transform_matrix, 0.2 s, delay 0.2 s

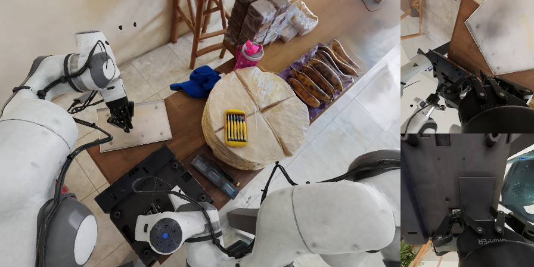R 167 120 103, 0 0 -100, -92 -40 0, 78. L 550 170 177, -50 -4 -86, 69 -62 -38, 19. Camera 224 100 914, 28 -25 -93, -32 -93 15
right matrix: 0.402 -0.916 0.004 0.167 -0.916 -0.402 -0.003 0.120 0.004 -0.003 -1.000 0.103; gripper: 0.078
left matrix: 0.522 0.688 -0.504 0.550 0.783 -0.621 -0.036 0.170 -0.338 -0.376 -0.863 0.177; gripper: 0.019

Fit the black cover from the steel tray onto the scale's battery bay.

right matrix: 0.402 -0.916 0.001 0.166 -0.916 -0.402 -0.003 0.120 0.003 0.000 -1.000 0.089; gripper: 0.064
left matrix: 0.787 0.533 -0.311 0.554 0.568 -0.822 0.029 0.153 -0.240 -0.199 -0.950 0.141; gripper: 0.020
